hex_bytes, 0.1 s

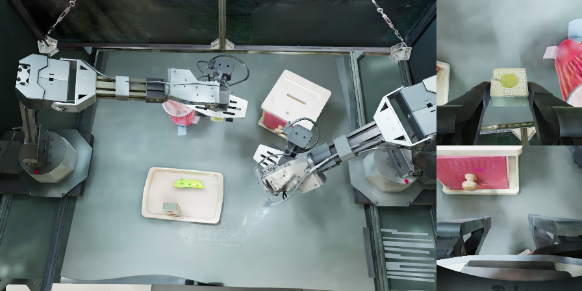R 182 881 331, 34 75 57, 85 2 -52, 45. L -11 846 446, 6 95 32, -98 -1 21, 37. Camera 955, -1 92 38, 100 1 0

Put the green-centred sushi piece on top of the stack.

8008008008008008003F585980B7D37FC80080DFFF
